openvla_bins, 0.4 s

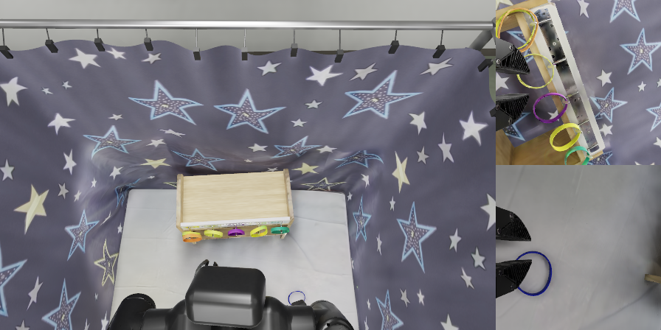R 174 565 1319, -16 -11 98, 95 -29 12, 23. L -130 350 1171, 33 -94 11, 89 34 30, 24. Camera 1498, 0 -37 -93

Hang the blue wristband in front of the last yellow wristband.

127 126 138 128 129 131 57 128 128 128 128 128 128 58
